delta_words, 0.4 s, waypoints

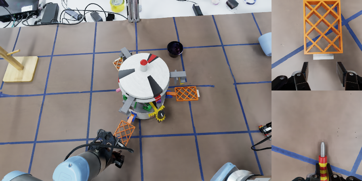R 528 786 167, 0 100 0, -92 0 -39, 13. L -119 735 79, 17 94 29, 88 -2 -47, 53. Camera 803, -4 91 42, 100 4 0

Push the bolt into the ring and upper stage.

R left 12 up 63 away 12 cw 2 tipleft 1 close 13 L right 0 close 1
